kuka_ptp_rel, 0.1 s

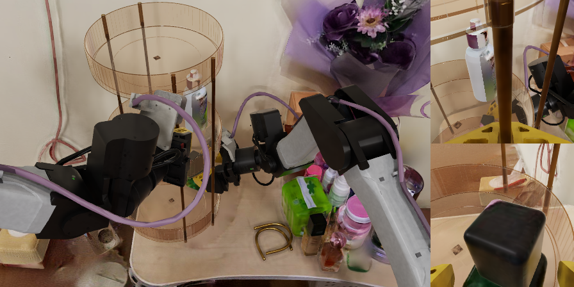R joints 24 154 90 27 -58 -31, 446 37 79, 5 94 -32, 100 -6 -2, 64. L joints -55 73 33 23 -35 -10, 287 58 331, 91 -32 -24, -34 -94 -1, 5. Camera -225 -15 806, 72 2 -69, 3 -100 0

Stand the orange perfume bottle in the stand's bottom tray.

R: PTP_REL {A1 -0.23, A2 -0.28, A3 -0.15, A4 0.07, A5 -0.07, A6 0.08}
R: GRIP(64.0)
L: GRIP(0.2)
